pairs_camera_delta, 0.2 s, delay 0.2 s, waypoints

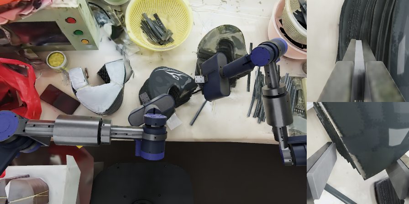R 171 -60 798, -43 23 87, -1 -97 25, 44. L -18 11 769, -7 -10 99, 88 -48 1, 0. Camera 845, 2 -25 -97

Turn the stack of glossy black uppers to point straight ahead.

R: position x=+2 y=+11 z=-6 rotation rx=+0.4 ry=+1.4 rz=+4.9 grip=-1 | L: position x=+2 y=-4 z=-2 rotation rx=-0.3 ry=-0.2 rz=+2.3
